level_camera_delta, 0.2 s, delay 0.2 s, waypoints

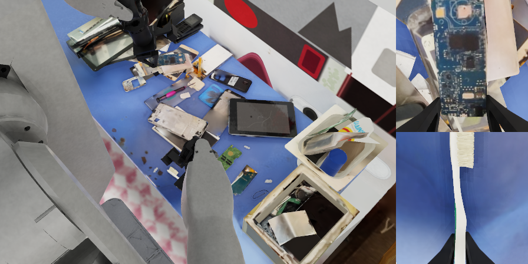R 0 923 374, -3 100 3, 64 0 76, 11. L -141 893 808, 22 98 1, 12 -2 -99, 48. Camera 939, 0 86 52, 100 0 0

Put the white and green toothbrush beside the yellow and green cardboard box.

R500501500500499501489 L500499500500500501456
